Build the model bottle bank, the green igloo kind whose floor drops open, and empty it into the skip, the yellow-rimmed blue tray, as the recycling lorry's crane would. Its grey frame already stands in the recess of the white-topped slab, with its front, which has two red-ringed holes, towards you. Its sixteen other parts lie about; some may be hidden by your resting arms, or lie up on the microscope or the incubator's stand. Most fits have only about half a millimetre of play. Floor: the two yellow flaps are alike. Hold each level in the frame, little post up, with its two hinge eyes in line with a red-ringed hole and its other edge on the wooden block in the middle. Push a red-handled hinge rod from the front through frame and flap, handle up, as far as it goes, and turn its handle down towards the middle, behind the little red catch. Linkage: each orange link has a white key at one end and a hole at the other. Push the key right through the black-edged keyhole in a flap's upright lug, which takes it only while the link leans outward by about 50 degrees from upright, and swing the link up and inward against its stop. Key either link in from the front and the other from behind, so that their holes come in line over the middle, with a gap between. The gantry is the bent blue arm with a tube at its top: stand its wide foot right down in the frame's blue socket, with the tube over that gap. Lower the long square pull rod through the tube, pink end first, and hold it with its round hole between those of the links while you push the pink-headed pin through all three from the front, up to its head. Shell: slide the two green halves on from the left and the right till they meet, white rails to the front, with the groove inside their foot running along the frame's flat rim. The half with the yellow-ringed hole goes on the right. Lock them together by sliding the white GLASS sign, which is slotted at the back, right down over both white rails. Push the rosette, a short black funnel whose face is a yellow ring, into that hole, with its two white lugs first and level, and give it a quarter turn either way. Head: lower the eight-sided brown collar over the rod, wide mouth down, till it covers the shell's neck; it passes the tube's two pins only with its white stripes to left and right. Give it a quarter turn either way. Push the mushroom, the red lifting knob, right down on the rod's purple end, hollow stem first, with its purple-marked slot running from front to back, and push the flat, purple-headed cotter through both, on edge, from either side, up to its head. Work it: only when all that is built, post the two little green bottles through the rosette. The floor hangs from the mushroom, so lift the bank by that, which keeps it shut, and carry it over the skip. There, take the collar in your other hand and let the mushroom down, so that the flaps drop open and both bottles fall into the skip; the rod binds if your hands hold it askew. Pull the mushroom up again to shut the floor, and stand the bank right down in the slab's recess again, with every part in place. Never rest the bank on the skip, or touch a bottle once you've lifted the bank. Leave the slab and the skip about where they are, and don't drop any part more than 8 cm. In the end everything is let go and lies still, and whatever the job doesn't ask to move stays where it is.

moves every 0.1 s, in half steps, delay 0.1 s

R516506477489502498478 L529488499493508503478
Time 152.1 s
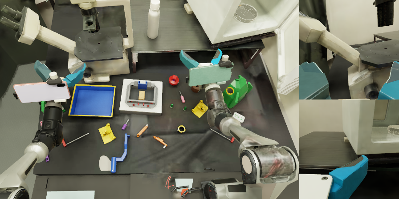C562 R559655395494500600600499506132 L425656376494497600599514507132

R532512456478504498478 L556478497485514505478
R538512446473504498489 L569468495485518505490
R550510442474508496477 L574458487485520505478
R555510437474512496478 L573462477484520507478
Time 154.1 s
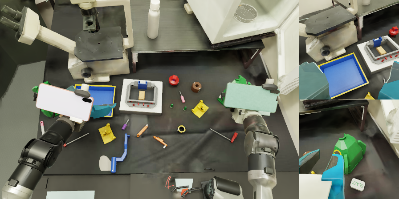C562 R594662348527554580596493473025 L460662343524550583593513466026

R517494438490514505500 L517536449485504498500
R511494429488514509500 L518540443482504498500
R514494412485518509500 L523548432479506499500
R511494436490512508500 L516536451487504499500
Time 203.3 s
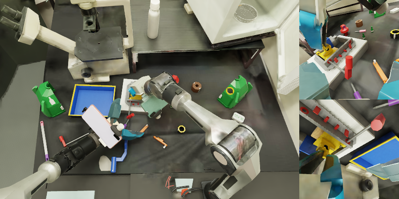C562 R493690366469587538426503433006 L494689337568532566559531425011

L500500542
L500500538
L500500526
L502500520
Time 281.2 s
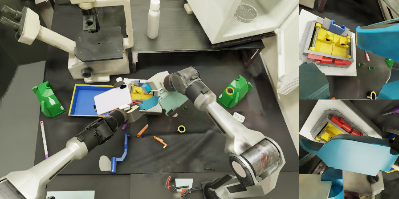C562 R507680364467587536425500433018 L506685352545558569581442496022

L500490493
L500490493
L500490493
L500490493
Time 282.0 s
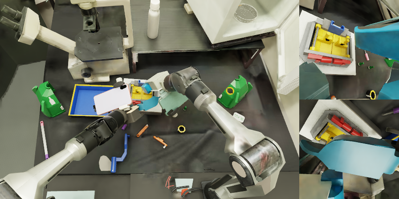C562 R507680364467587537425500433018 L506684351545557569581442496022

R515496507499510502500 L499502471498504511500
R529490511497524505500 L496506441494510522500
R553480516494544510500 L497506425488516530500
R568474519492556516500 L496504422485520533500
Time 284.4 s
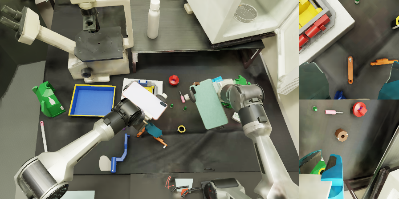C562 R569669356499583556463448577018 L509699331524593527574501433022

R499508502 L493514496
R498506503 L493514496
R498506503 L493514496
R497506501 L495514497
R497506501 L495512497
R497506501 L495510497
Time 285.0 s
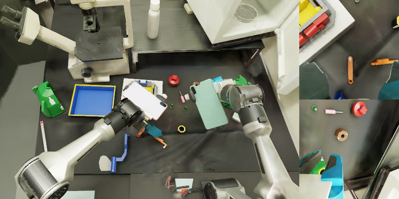C562 R569669356499583556464447577018 L509700331523594526574501433022

R497504501 L496506500
R496504502 L496506500
R497504501 L497506498
R497504501 L497506498
R496504502 L496506500
R497504501 L496506500
R497504501 L497506498
R497504501 L496504500
R497504501 L496504500
R497504501 L496506500
R497504501 L496504500
L496504500
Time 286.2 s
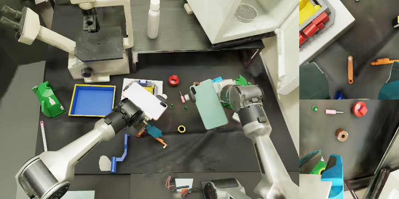C562 R569670356499583556464447577018 L509700331523594526574501433022

L496504500
L496506500
L496504500
L500518500
L502530501
L503536502499502502500
L502534504
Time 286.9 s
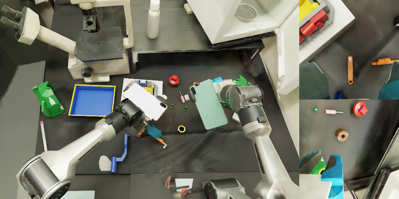C562 R569670356499583556464447577018 L509703330522594525574501433022

L502522504
L502518504
L503518507
L503522507
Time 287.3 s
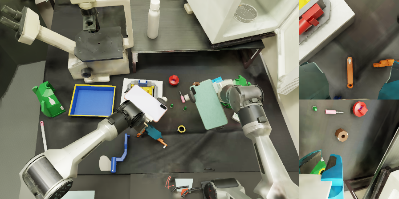C562 R569670356499583556464447577018 L509706331522594525574501433022

L501520506
L500518504
L500518504
L500514504
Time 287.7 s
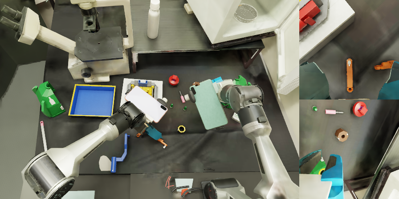C562 R569670356499583556464447577018 L509708331522594525574501432022

L498510503
L498506503
L498506503
L498506503
L498504503
L498504503
L498504503
L498504503
L498504503
L498504503
L498504503
L498504503
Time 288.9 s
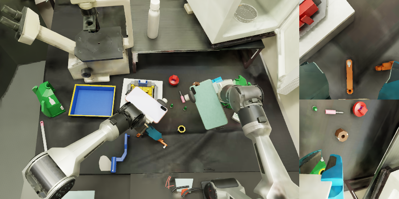C562 R569670356499583556464447577018 L509709331522594525574501432022

L498502503
hold
L499502502500498500494
L499502502499500502494
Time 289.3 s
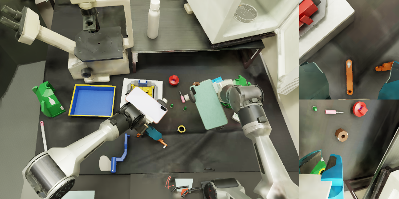C562 R569670356499583556464447577018 L510710331522594525574501432021

L499500502500500500489
L499500502500500500490
L499500502500500500493
L499498502500500500494
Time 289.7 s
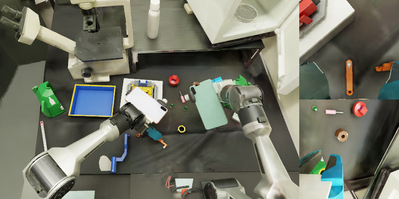C562 R569670356499583556464447577018 L510710331522594525574501432009

L499498502500500500495
L500498500500498500495
L500500500500498500504
hold
hold
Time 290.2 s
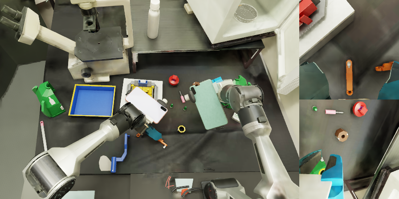C562 R569670356499583556464447577018 L510710331522594525573501432009

hold
hold
L499496502
L499494502
L499482502
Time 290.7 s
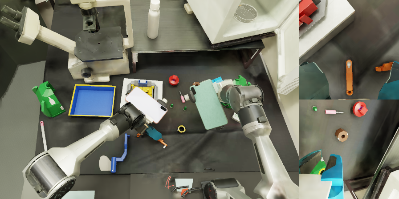C562 R569670356499583556464447577018 L510710331522594525574500433009

L500472500
L500454496497494493500
L502438492497486486500
R456512506509496512500 L504410490495474474500
R410522513519492523500 L506390490494466464500
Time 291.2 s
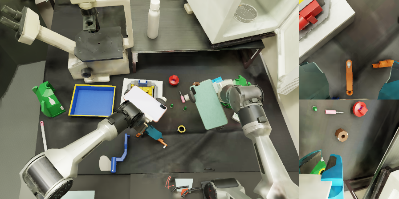C562 R568670356499582557464447577018 L509705330524594524576497436009

R376524511522488532507 L497370501495454455500
R365516506525488536507 L490360513497446451500
R363504498524486538508 L473364533501440449500
R364498492525484539505 L461372549503436450500
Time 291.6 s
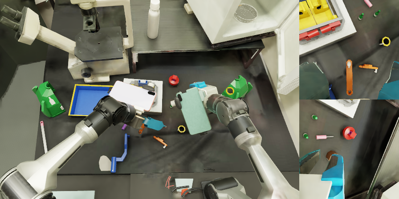C562 R549676356482575564468434568025 L508686331537587531588477458009

R365490483524484541506 L450386566506436452500
R368484475523484540500 L442400575508438453500
R372474468523484540505 L434412581511440455500
R378468462524486541500 L429418585513442459500
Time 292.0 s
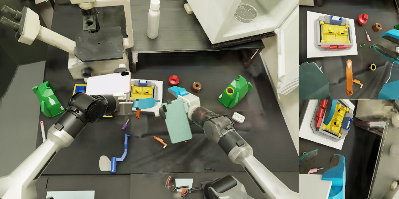C562 R527677352460561569477421556032 L499670343543576549589456490009

R389460462526494542500 L423420587516444458500
R403452466524496541500 L417422585516446458500
R442458481518504528500 L444444557512464472500
R458452495517514522500 L440442555512464470500
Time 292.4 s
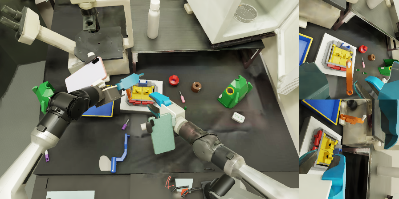C562 R507672344443541571493411546034 L486660357538563567578439513009

R463450503518522520500 L429438558515460464500
R448440520512532522500 L418434560515456457500
R435428533510538522500 L418432557514456455500
R421416545504538524500 L437438541511464460500
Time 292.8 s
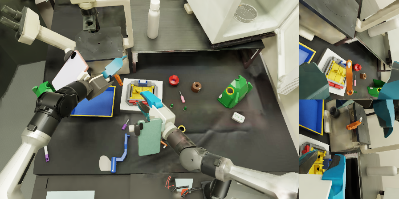C562 R498664344448528580509408538034 L474654366532554578562426526009

R413416550502536527500 L453446527509472466500
R406422553498530529500 L476460513507484476500
R404428556498526534500 L490470505507492485500
R436452538498514522500 L500476500505498491500
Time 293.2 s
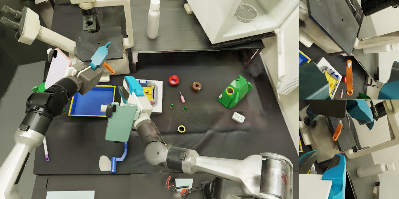C562 R483651353461520590532411534034 L466649371527547584545417532009

R467478520500506512500 L503478499506500494500
R490494505 L503476499505500496500
R493500503 L500478500507500497500
R492498502 L500476500507498497500
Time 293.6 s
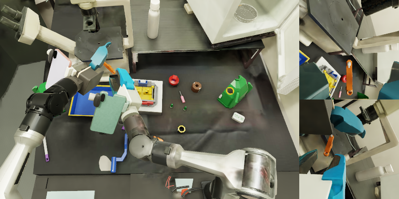C562 R477647356464518591539414533034 L466649371528547584544416532009

R492498502 L500476500
R493496500 L500476500
R494496501 L500478500
R494496501 L500478500
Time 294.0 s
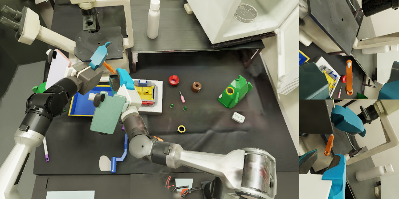C562 R477647356464518591539414533034 L466649371528547584543416533009

R494496501 L500478500
R494496501 L501476498
R493496503 L500476500
R494496501 L500478500
R494496501 L501478498
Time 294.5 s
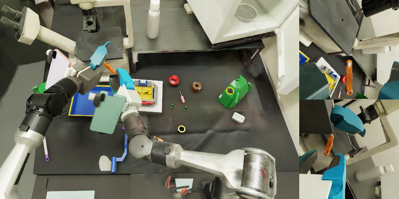C562 R477647356464518591540414533034 L466649371527547584543416533009

R494496501 L500478500
R496496500 L500478500
R496498500 L500476500
R496498500 L500476500
R496498500 L500478500
R496498500 L500476500
R497498501 L500476500
R496498502 L500478500
R496498502 L500476500
R496498500 L500478500
R496498500 L500476500
R496498500 L500476500
R496498500 L500476500
R496496500 L500476500
R496498500 L500476500
R497498501 L500480500
R497498501 L502484501
R497498501 L502490501
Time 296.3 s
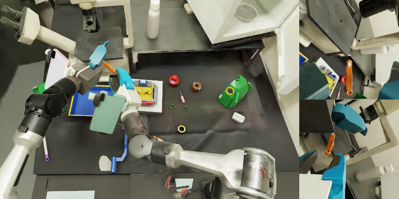C562 R477647356464518591540414533034 L466647371527545585542415531009

R496498500 L502494501
R496498500 L503494499
R497498501 L503494499
R497498501 L503494499
R497496501 L502494501
R497496501 L502494501
R497496501 L503496499
R497496501 L502496501
R496496500 L502496501
R496498500 L502496501
L502496501
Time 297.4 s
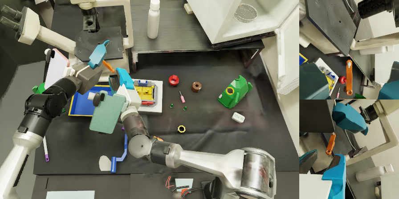C562 R477647356464518592540414533034 L466647371527545585542415531009

L502496501
L503496499
R494502510506498499500 L502496501
R488502519510498499500 L502496501
R490502517507498500500 L503496499
R495506520 L502496501
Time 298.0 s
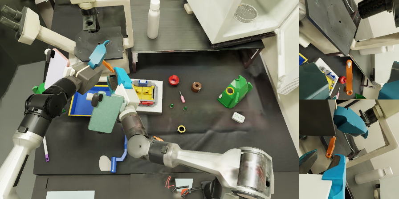C562 R475647357463515592540413531034 L466647371527545585542415531009

R499506521 L502496501
R496506521 L503496499
R493504519 L503496499
R491504518 L503496499
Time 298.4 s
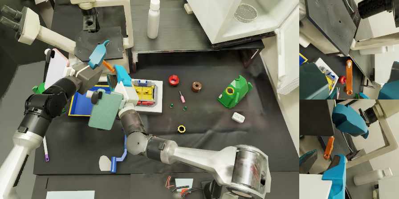C562 R475647360463514592539413529034 L466647371527545585542415531009

R491504518 L503496499
R493502515 L503496499
R495502509 L503496499
R497502505
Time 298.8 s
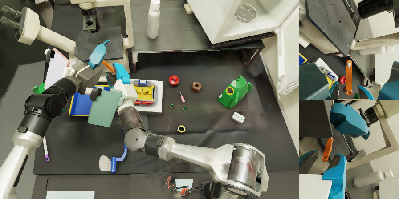C562 R474648363463514592539413529034 L466647371527544585542415531009

R498502503
R498502503
hold
hold
hold
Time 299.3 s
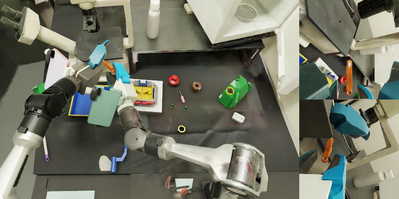C562 R473648363463514592539413530034 L466647371527544585542415531009

hold
hold
R500500500500500500465
R500500500500500500465
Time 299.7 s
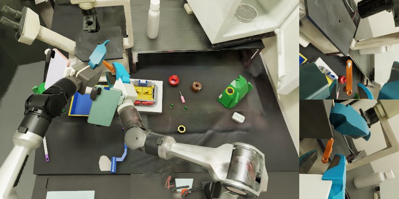C562 R473648363463515592539413530027 L466647371528544585542415531009

R500500500500500500480
R499502497500500500491
R498502499500500500491
R498502499500500500492
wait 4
L499498502500500500514
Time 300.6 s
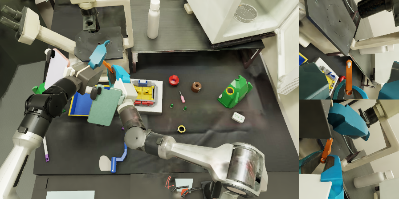C562 R473648363463514592540413530009 L466647371527545585543415531009

L499498502500500500514
L499500502500500500508
R501496498 L500506500
R501496498 L500506500
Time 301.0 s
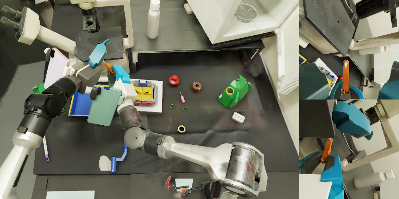C562 R473648364463515592539413530009 L466646371527544586542415530022

L500506500
R503496499 L497502489
R504496500 L495498481
L493496477
L494500480
L494502480
L493504481
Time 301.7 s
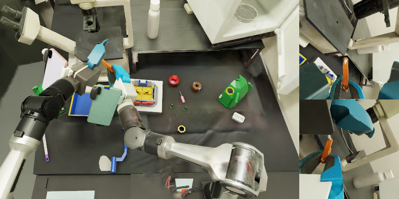C562 R473648364463514592540413529009 L465643369528543586542414529022

L492508479
L490506478
L490514478493500500500
L493524481490500501500
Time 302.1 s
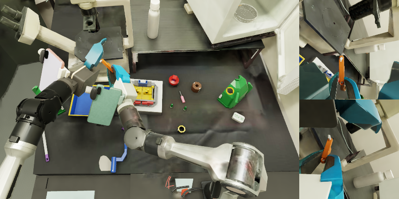C562 R473648364463514592540413529009 L465639367528540587542413527022

L494530487489500503500
L496530491492500502500
L495528492492500502500
L494526494492500502500
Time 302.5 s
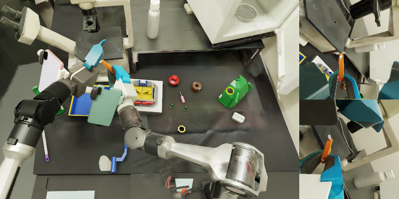C562 R474648364463515592540413530009 L465640366528541586541413528022

L493528496493500503500
L494526494493500503500
L494526494493500503500
L494526494493500503500
L494526494493500503500
L494526494493500503500
L496524495493500503500
L496518495
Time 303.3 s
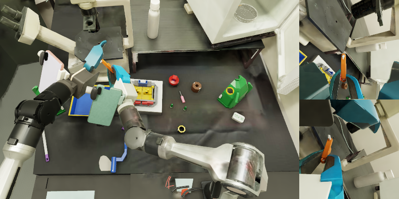C562 R474648364463514592540413530009 L465641365528543586542414529022

L497510498
L498508499
L498506499
L498506499
L498506499
L498506499
L498506499
L498506499
L498506499
L498506499
L500506500
L500504500
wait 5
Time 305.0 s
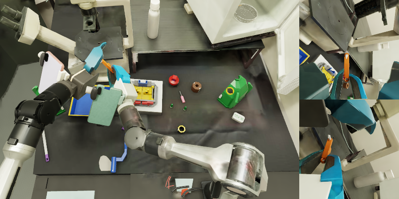C562 R474648364463514592540413530009 L465642365528544585542415530022

R527504510499494486492
R552508518498488468492
R570512524497482458492
R578514527498478457492
R569518521500472458492
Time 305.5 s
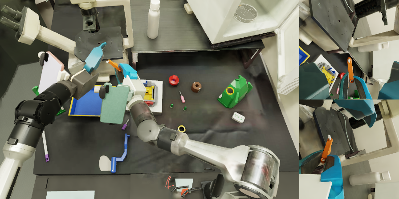C562 R482649366459521589524409533009 L464642365528544585542415530022

R559520518501466461492
R548522518501464463492
R541522518503462464492
R535528519507462466492
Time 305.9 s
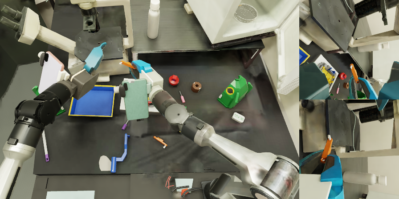C562 R493651370450531581498406535009 L464642365528544585542415530022

R533532518507460466492
R533542518508462465492
R534552516510462461492
R536562515510462461492
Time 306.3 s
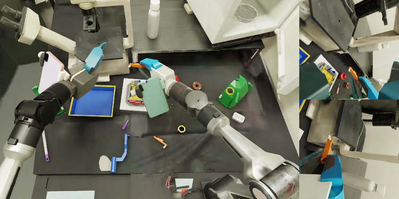C562 R500656373441538571474408529009 L464642365528544585542415530022

R538568514510464461492
R541572509510466461492
R539570505508468465492
R527552502506476475492
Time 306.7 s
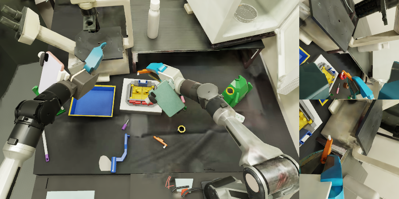C562 R507667375437548561451414517009 L464642365528544585542415530022

R523546500504478479492
R520540498503482483492
R521540496502482482492
R520536498501486487492
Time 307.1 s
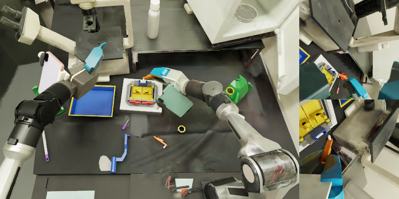C562 R512674374436554555440421508009 L464642365528544585542415530022

R517534499500488488492
R511524502500492493492
R506524501498496496492
R502524501
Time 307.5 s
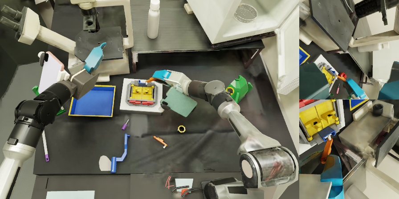C562 R514677373437557552435424503009 L464642365528544585542415530022

R502522501
R502524504
R502526504
R504524505
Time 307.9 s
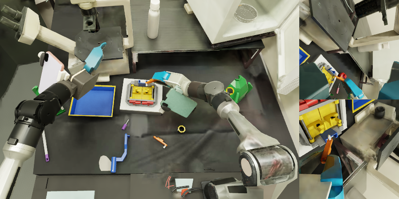C562 R514680373436558551434425502009 L464642365528544585542415530022

R504518505
R505514508
R506512509
R506512509
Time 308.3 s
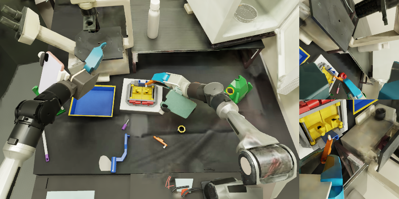C562 R513681372436557551434425502009 L465642365528544585542415530022

R506512509
R506512509
R506510509
R506508506
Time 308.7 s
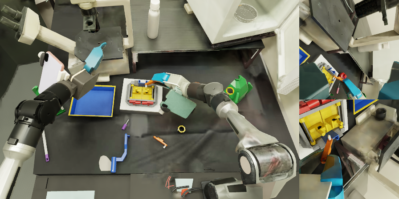C562 R514682373436558551434425502009 L464642365528544585542415530022

R504502505
R502500504
R502502504
R502502504
R502502504
R503502502
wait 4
R502512501
R502520501
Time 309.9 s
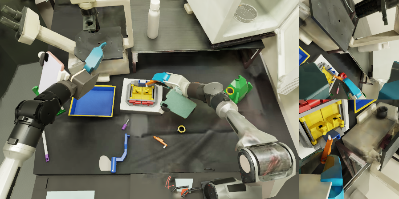C562 R514682373436558551434425503009 L464642365528544585542415530022

R502518501
R502516501
R502514501503500499492
R500516500
